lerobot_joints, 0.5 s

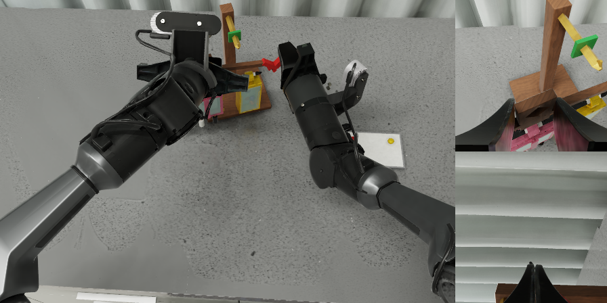R joints 30 105 -62 21 -41 75, 472 -52 168, 94 34 1, 2 -1 -100, 0. L joints -41 94 -90 36 49 -47, 412 82 201, 77 -4 -64, -8 -100 -3, 29. Camera -1 -5 715, 46 7 -88, 6 -100 -4
{"right_j1.pos": 30.3, "right_j2.pos": 105.4, "right_j3.pos": -61.7, "right_j4.pos": 20.8, "right_j5.pos": -41.3, "right_j6.pos": 74.8, "right_grip.pos": 0, "left_j1.pos": -40.7, "left_j2.pos": 94.4, "left_j3.pos": -89.8, "left_j4.pos": 35.7, "left_j5.pos": 49.4, "left_j6.pos": -46.7, "left_grip.pos": 29}

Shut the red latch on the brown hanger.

{"right_j1.pos": 33.3, "right_j2.pos": 108.5, "right_j3.pos": -59.7, "right_j4.pos": 22.5, "right_j5.pos": -46.1, "right_j6.pos": 75.3, "right_grip.pos": 0, "left_j1.pos": -40.7, "left_j2.pos": 93.7, "left_j3.pos": -89.0, "left_j4.pos": 36.1, "left_j5.pos": 47.4, "left_j6.pos": -47.5, "left_grip.pos": 0}
